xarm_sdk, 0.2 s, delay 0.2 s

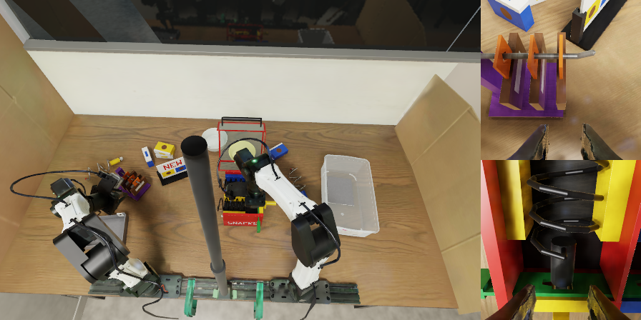R 276 -87 130, 0 0 -100, 100 3 0, 36. L 287 393 123, 63 -33 -71, -46 -89 0, 24. Camera -112 -36 1008, 54 0 -84, 3 -100 2
right.set_servo_cartesian([275.9, -86.6, 130.2, 179.7, 0.3, 91.5])
right.set_gripper_position(333)
left.set_servo_cartesian([287.0, 393.3, 122.8, 180.0, -45.0, -27.7])
left.set_gripper_position(217)

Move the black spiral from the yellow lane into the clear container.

right.set_servo_cartesian([276.9, -85.1, 113.3, 179.6, 0.2, 91.5])
right.set_gripper_position(330)
left.set_gripper_position(221)
